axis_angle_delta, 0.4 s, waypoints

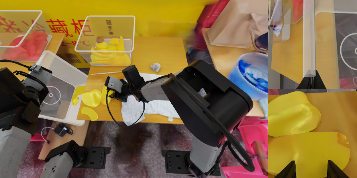R 295 136 12, 8 82 -56, 100 -9 2, 38. L 238 420 181, 56 68 -46, -2 -55 -83, 3. Camera 58 -4 547, 44 4 -90, 4 -100 -2

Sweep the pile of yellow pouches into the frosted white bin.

right position: 0.2 6.7 -0.9; rotation: 0.65 0.53 0.55 2.6; gripper: 3.8
left position: 0.0 0.0 0.0; rotation: 0.12 0.21 0.97 0.4; gripper: 0.0
